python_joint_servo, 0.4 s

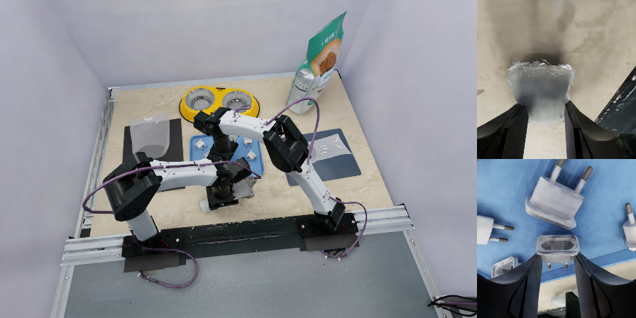R joints 50 134 111 -67 0 77, 268 53 26, -1 -1 -100, -48 -88 1, 33. L joints -64 98 57 -49 -1 20, 121 88 22, 0 1 -100, -99 -10 0, 34. Camera -190 12 889, 49 -3 -87, -10 -99 -2
right.servo_j([0.864, 2.340, 1.940, -1.171, 0.001, 1.348])
right.gripper.move(0.033)
left.servo_j([-1.121, 1.714, 0.998, -0.858, -0.012, 0.348])
left.gripper.move(0.034)

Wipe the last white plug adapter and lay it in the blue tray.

right.servo_j([0.861, 2.340, 1.937, -1.178, -0.002, 1.351])
right.gripper.move(0.000)
left.gripper.move(0.000)
